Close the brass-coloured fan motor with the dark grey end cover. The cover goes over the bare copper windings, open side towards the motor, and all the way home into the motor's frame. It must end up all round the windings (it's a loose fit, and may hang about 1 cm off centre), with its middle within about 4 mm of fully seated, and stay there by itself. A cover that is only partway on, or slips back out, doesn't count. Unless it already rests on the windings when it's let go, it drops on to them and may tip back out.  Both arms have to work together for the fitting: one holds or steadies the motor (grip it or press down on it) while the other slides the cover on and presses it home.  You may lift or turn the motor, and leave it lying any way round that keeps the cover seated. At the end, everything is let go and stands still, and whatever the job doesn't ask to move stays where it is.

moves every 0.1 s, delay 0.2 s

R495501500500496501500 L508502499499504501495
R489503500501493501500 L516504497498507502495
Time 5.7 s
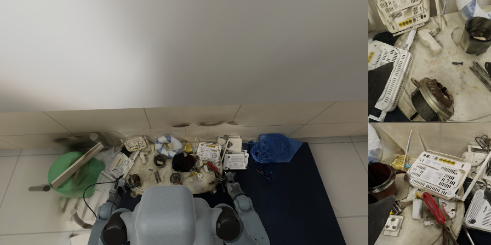C563 R568831324474555579595498532102e598744186 L408836312519560578597498478102e402751172

R479506501502486502500 L535507494497515504486
R468510500502479503500 L550510493496521505488
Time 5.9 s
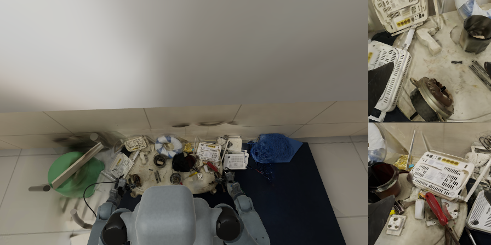C563 R567831324471555578594499535102e599743188 L409836311521561577597499475099e401750172

R465512502502475503500 L560511492495525505479
R462513501502473504500 L565512490494527506484
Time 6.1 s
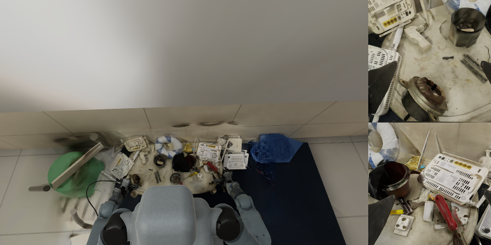C563 R561832324460553575588501547102e603744191 L417838310527564572593502463092e397750174

R461513502503473504500 L566511490494528506477
R461514502503473504500 L567511491494528506484
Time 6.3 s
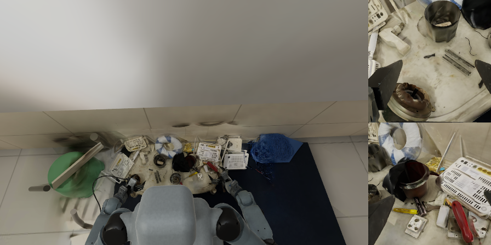C563 R552834323444550566578502563102e607746199 L429841308537568563584503447080e390751180

R461514502503473504500 L563515492495527506479
R462513504503473504500 L562517492496526505486
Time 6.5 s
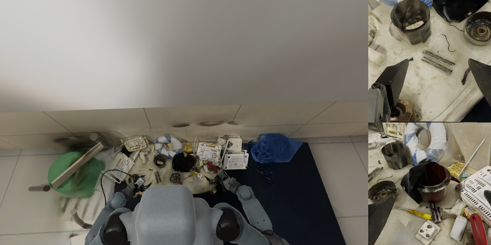C563 R543836323430546555563503578102e610750208 L442844306545573551572504431067e384753188

R461513504503473504500 L555525492495522505484
R461513505503473505500 L551530492496520505489
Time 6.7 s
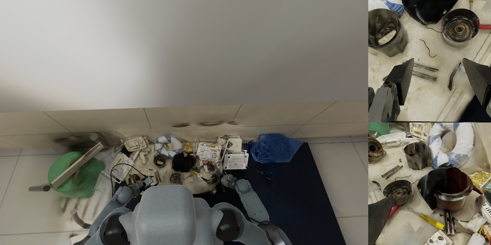C563 R534838322419543540545503589102e610757218 L455847305551577539557504418055e380759199

R463512504503475504500 L547532493496518504488
R467511506503477503500 L542531494496516504492
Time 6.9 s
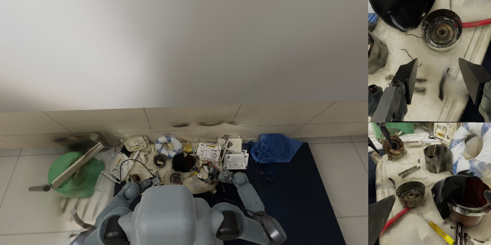C563 R526840322411539523526503597102e608764229 L466853304553580528543503410046e381765209

R477508505502484503500 L528523497497511503493
R485506505501491502500 L519516497498507502500
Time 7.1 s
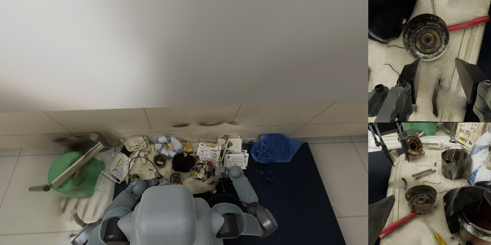C563 R518843321407536507507501600102e603770240 L476859302553582519531501405039e384772217

R495505501500496500500e499500515 L507509499499503501500
R498502501e503497508 L503503498
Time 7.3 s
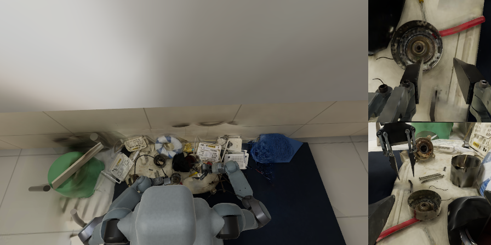C563 R513844322406534498497500600102e600774247 L481863302553584514525500403035e387776223

hold
hold
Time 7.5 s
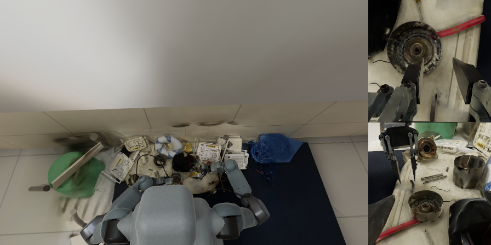C563 R512844322406534495495500600102e599774250 L482865302553584512523500403034e388777225

hold
hold
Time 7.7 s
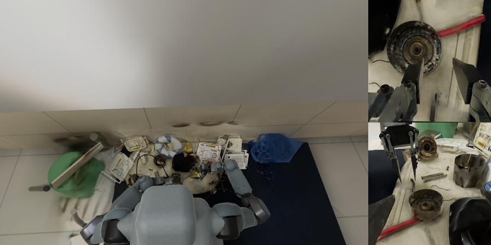C563 R512845322406534495495500600102e599774250 L482865302553584512523500403034e388777225

L503506499
L506511499
L511521498500500500493
L515529499501500500493
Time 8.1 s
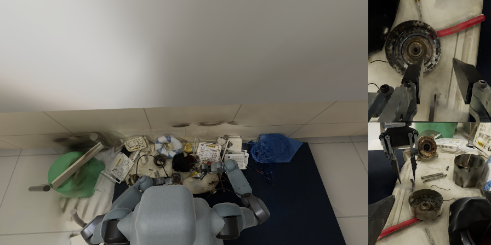C563 R512845322406534495495500600102e599774250 L483866301553584512523499403034e388777225

L515530499500500501492
L514528500500500501495
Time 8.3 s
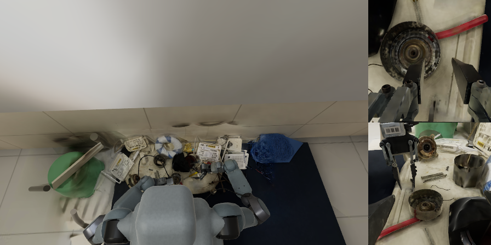C563 R512845322406534495495500600102e599774250 L486871302553584512523500403031e391779225

L510519503
L506513501
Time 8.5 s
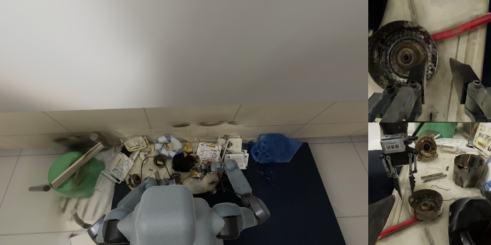C563 R512845322406534495495500600102e599774250 L489876301553584512523500403026e395782226

L503506502500500500475
L502502502500500500475e507503497
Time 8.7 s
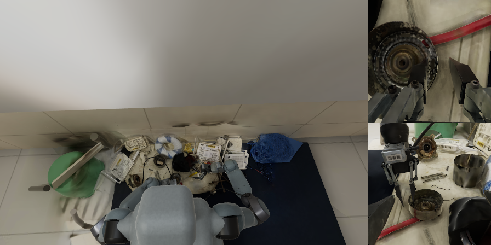C563 R512845322406534495495500600102e599774250 L491880301553584512523500403025e397783227

L501501501500500500485e505502497
L501499501500500500496
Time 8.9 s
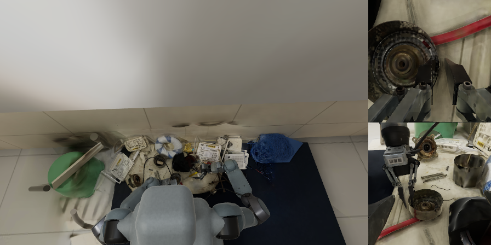C563 R512845322406534495495500600102e599774250 L491881302553584512523500403010e398784227

L501499501500500500496
L501499501501500500496
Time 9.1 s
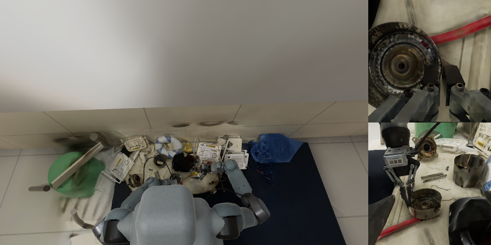C563 R512845322406534495495500600102e599774250 L491881302553584512523499403005e399784226

L501499502
L501499502
L501498502
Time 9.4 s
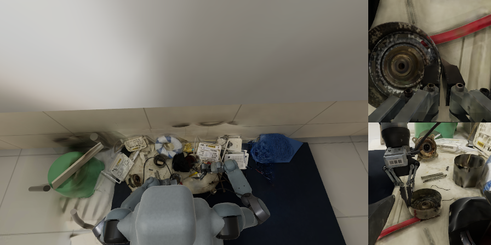C563 R512845322406534495495500600102e599774250 L491881302553584512523499403005e399784226

L501498502
L501498502
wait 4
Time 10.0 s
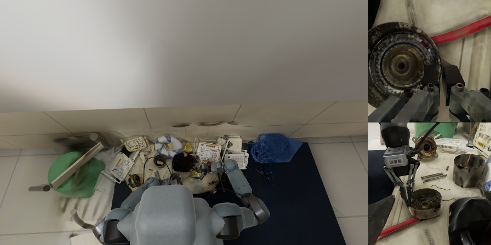C563 R512845322406534495495500600102e599774250 L491881302553584512523500403005e399784226

L500495500
L500489500
L501475500498498496496
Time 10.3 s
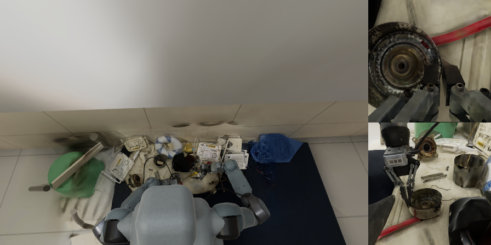C563 R512845322406534495495500600102e599774250 L491881302553584512523500403005e399784226

Re506494505 L501463500496496493496
R499500500e507493506 L497456503494491487495
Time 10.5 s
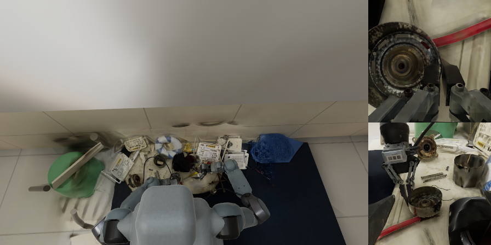C563 R512845322406534495495500600102e600773250 L491878302554584512523499403005e398783226

L496452504493488482496
R492499498499499501500 L487461507491486480495
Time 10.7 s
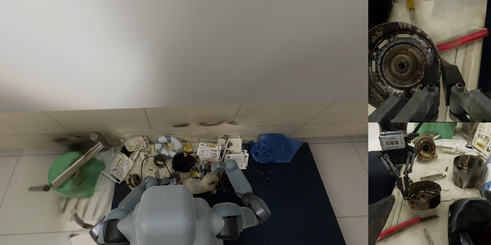C563 R512844323406534496495500600102e601773251 L492870302559580512527494404005e396782223

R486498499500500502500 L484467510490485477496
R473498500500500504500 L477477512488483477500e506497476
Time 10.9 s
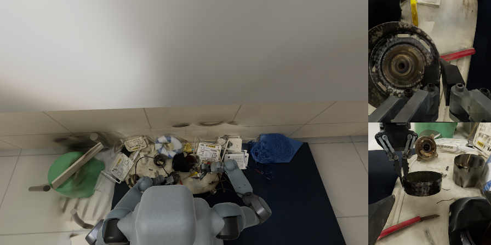C563 R512845322406534495495500600102e601772252 L491860303569571514534484407002e394780218

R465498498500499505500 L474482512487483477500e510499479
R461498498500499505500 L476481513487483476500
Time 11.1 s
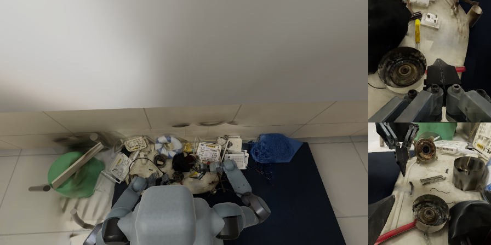C563 R509844323405532496495500600102e600773252 L488852305579559517540472413000e394778214

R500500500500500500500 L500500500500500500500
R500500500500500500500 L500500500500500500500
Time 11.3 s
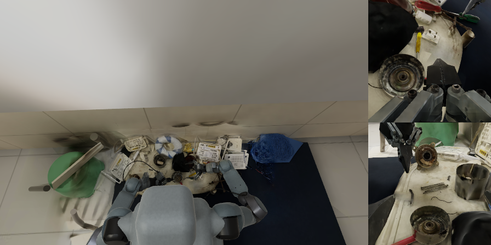C563 R501844322404528495495500600102e597775252 L484847308586545523543457421000e396778210

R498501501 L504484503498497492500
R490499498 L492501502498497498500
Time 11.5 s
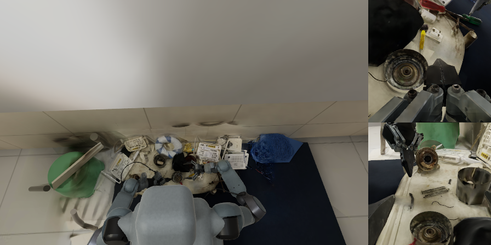C563 R501844322404528495495500600102e596776252 L483847308586545523544456421000e397778209

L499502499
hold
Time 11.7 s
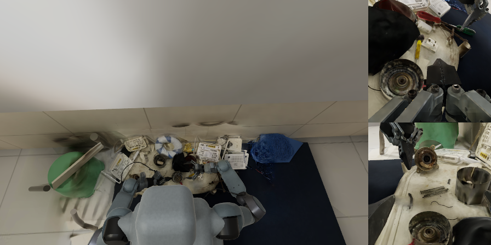C563 R499844322404528495495500600102e596776252 L483845309588541525544454423000e397778209

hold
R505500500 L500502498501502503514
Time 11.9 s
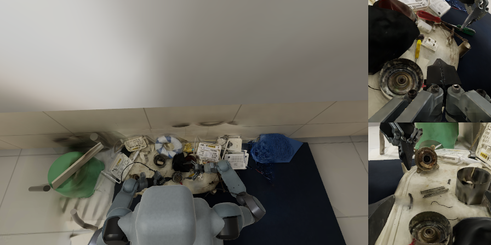C563 R499844322404528495495500600102e595776252 L483845308588541525544453423000e397778209

R509500500500500499500 L501503497502504506507
R521501500500500497500 L504502495506509513511
R529501499500500497500 L506502493509512518507
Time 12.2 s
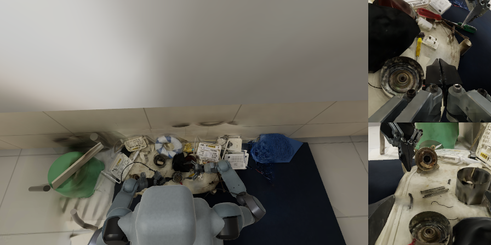C563 R500844322404528495495499600102e596776252 L483846308587544523544455422004e396778209

R532501499499500497500 L510500492511515521518
R531502499499500497500 L510502490511516523515
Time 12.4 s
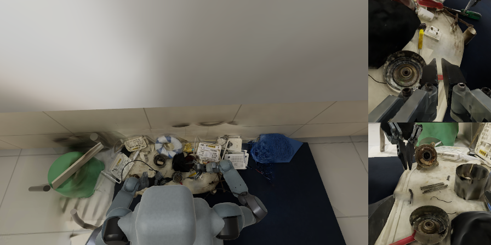C563 R505844322405530495495499600102e598775252 L483848307582553520543464417009e394777211

R524502500 L510508492510515521516
R516502500500500498500e511489503 L509516493509514518510
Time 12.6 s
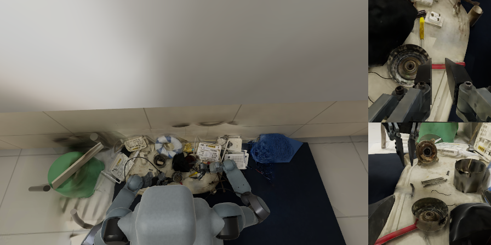C563 R511844322405532495494500600102e600773252 L484849305574566515539477411019e391776215

R507501499e509491504 L506526495507511514507
R502500499 L504531497505508510500
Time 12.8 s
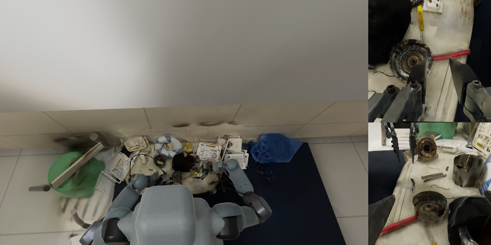C563 R515844323406533495495500600102e602771252 L485852304564576513532489406028e389777219

R498499499 L501527497502504507500
L501519498501502504500
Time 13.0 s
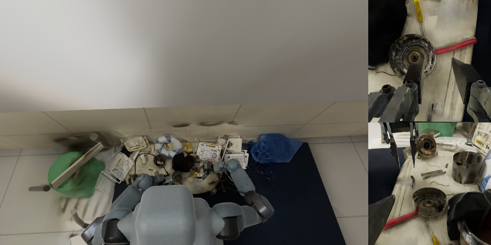C563 R517845323406534495495500600102e604769253 L486857304557581512526496403032e390778223

L500509500e507504498
L500504499e505503497
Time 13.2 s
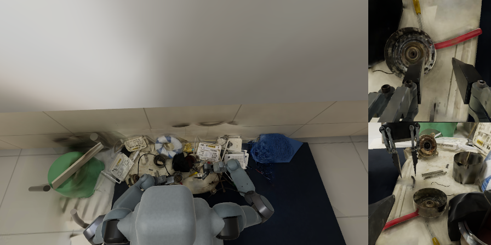C563 R517844323406534495494500600102e604769253 L486862303554583512524499403033e391779225

hold
hold
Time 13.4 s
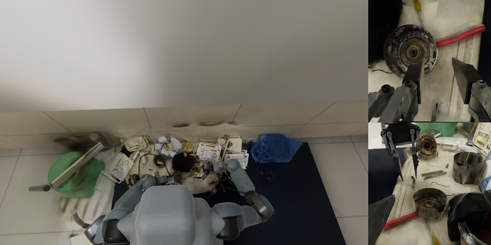C563 R517844323406534495495500600102e604769253 L487864303553584512523500403033e392780225

hold
hold
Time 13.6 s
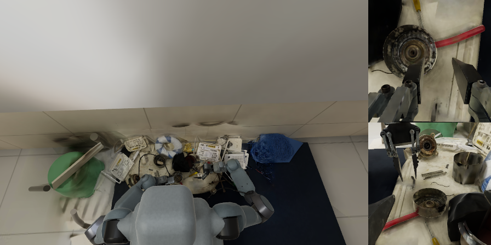C563 R517844323406534495495500600102e604769253 L486864303553584512523499403033e392780224

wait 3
L501505500498500497500
L502511501496500493500
L502523503494500490494
L504530505493499488493
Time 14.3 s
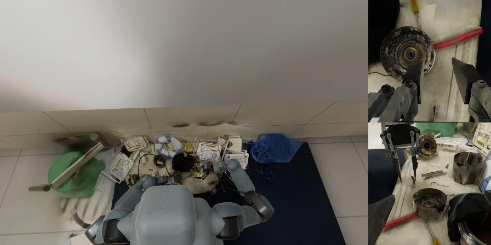C563 R517844323406534495495500600102e604769253 L488865303557582510523497403033e393780225

L507531504495499492493
L509528502497499497500
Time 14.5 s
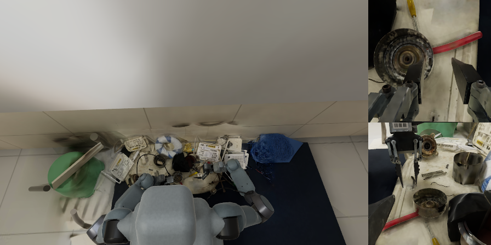C563 R517844323406534495495500600102e604769253 L489869303564576507521491403030e395782226

L511517501
L507511500
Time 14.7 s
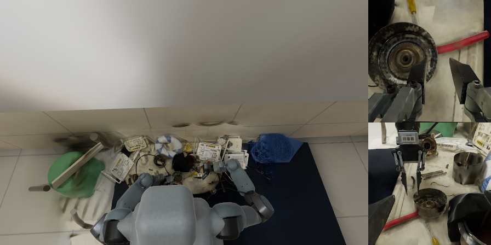C563 R517844323406534495494500600102e604769253 L491875304568573506522487403026e398784228

L503506501500500500474
L502503500500500500474
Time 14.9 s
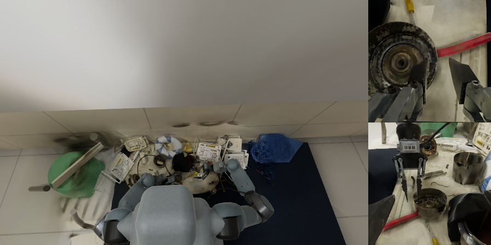C563 R517844323406534495494500600102e604769253 L493878304568573505522486403026e400785229

L501501501500500501485
hold
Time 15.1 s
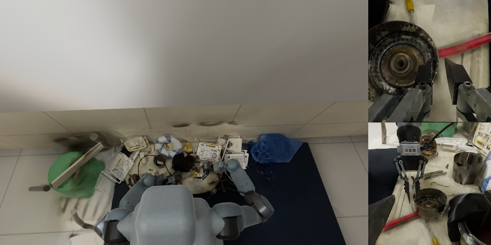C563 R517844323406534495494500600102e604769253 L493879304568573505522486403010e401785229

hold
hold
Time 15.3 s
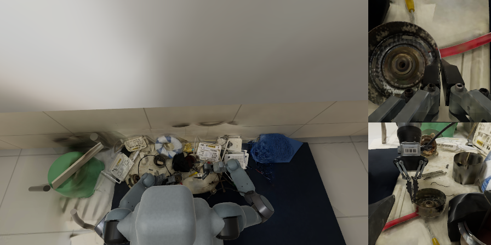C563 R517844323406534495494500600102e604769253 L493879304568573505522486404004e401785229

hold
hold
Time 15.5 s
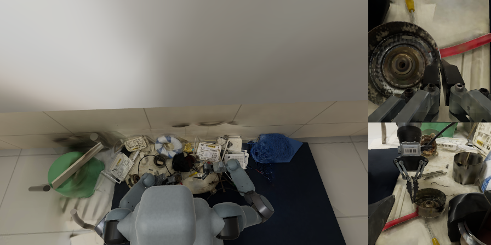C563 R517844323406534495494500600102e604769253 L493879305568573505522486404004e401785230

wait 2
L500495500
L500490500
L500476500499499496496
L499465500498497494496
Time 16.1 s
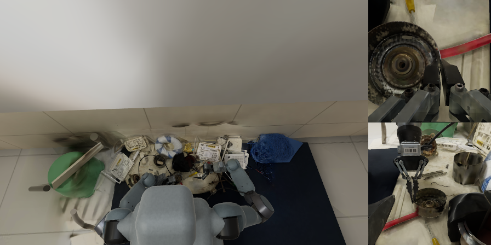C563 R517844323406534495494500600102e604769253 L494878305568574505522486404004e401785229

L496457504495492490496
R499500500 L496452504493490485496
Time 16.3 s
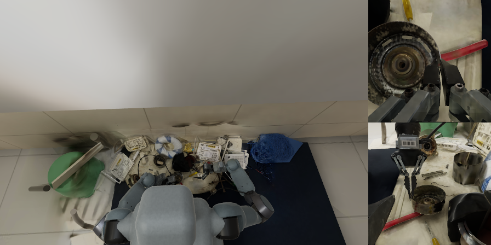C563 R517844323406534495494500600102e604769253 L494873304570571505523484404004e399784228

R491500499500500501500e501499503 L487460507491487482496
R484500499500500502500e499501504 L481466509490485480496
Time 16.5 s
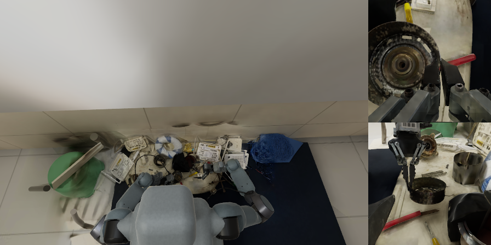C563 R517844323406534495494500600102e604769253 L494863304576565506527478406004e398783225

R473499499500500503500 L475475510488484479496
R464498500500500504500 L472480511487483478496
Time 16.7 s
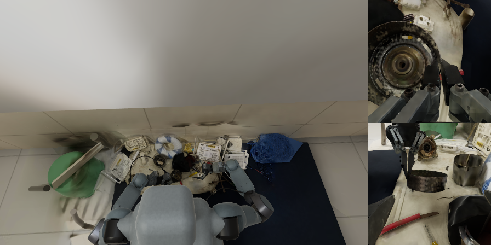C563 R514844322406533495495500600102e603769254 L492855306584554510532467411004e397782220

R458497499500500505500 L471482512487482478496
R457498499500500505500 L472481511488482477496
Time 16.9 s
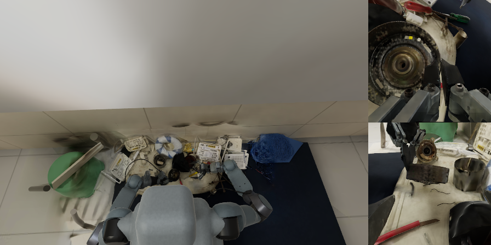C563 R508844322405531495495500600102e602771254 L487849308590540516535454418004e397781216

R457498499499500505500 L472481511488483477496
R457498500499500506500 L472482511487483477496
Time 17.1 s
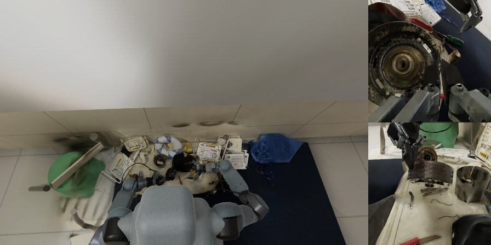C563 R499843322404527495495499600102e598774255 L482844310593526525536442427004e400781213

R461499500500500505500 L474483511488484480496
R465501500500500504500 L477485509490486482496
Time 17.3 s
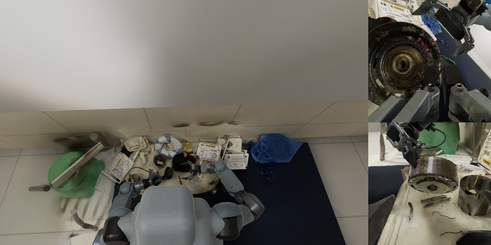C563 R490842321403523495494500600102e594777255 L477840312593512535532430437004e403782210

R476501500 L483488506494491487496
R485501501500501501500e487508498 L488493504496494492496e499498496
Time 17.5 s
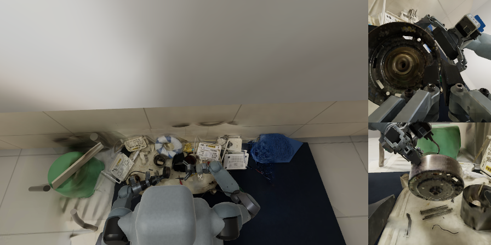C563 R482842320402519494494500600102e590780256 L472836314590501544528421446004e406782208

R494502501e492505497 L493495503498496496496e496497498
R498501500 L498500499
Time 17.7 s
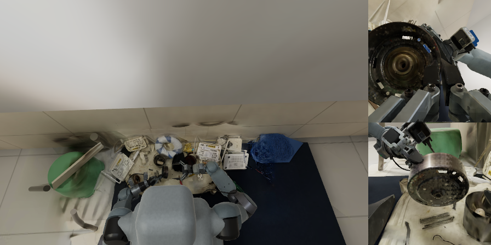C563 R477842320402517494494499600102e587782256 L469834315587496549524417450004e407782206

R502502500
R502502500 L498498501
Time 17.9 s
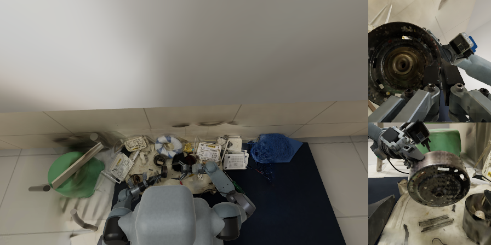C563 R476842320402517495495499600102e585783256 L469834315586495551523415452004e407782206

R502502500 L498498501
R501502500 L498498501
